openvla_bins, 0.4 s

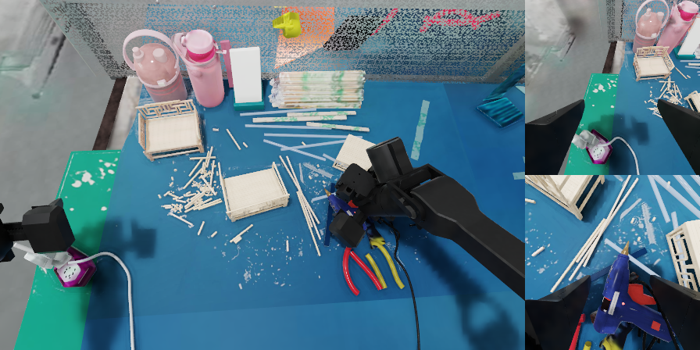R 182 62 682, -33 12 94, 61 -73 31, 69. L -358 50 476, -7 -42 90, 100 -8 4, 86. Camera 720, 0 -37 -93

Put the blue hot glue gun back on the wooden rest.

120 131 151 128 129 126 140 128 128 128 128 128 128 255
